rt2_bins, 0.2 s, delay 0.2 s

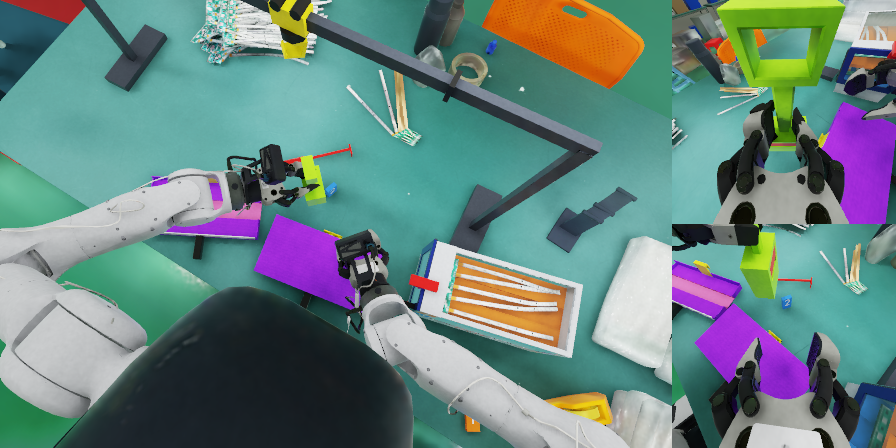R 361 47 150, 56 68 -47, 77 -63 2, 67. L 417 185 206, 70 -68 -22, -71 -69 -13, 20. Camera 198 -7 982, 20 12 -97, 52 -85 0

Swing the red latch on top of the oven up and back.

0 127 120 132 114 132 141 150 137 142 144 126 122 124 255
